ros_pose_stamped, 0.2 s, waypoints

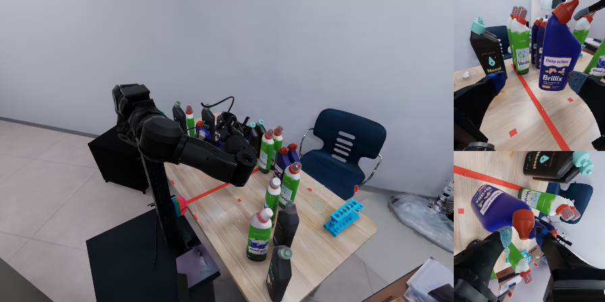R 355 -58 256, 60 20 -77, 73 25 63, 33. L 297 41 180, 88 -48 -8, -48 -88 1, 93. Camera -120 -639 784, 44 66 -60, 83 -55 0
right_pose: {position: {x: 0.3548, y: -0.0578, z: 0.2558}, orientation: {x: 0.548, y: 0.766, z: 0.271, w: 0.197}}
right_gripper: {position: 0.0331}
left_pose: {position: {x: 0.2967, y: 0.0406, z: 0.1796}, orientation: {x: 0.712, y: -0.178, z: 0.657, w: 0.171}}
left_gripper: {position: 0.0928}

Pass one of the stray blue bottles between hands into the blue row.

right_pose: {position: {x: 0.3299, y: -0.1133, z: 0.2258}, orientation: {x: 0.515, y: 0.791, z: 0.274, w: 0.186}}
right_gripper: {position: 0.0000}
left_pose: {position: {x: 0.2855, y: 0.0961, z: 0.2096}, orientation: {x: 0.719, y: -0.177, z: 0.650, w: 0.172}}
left_gripper: {position: 0.0938}
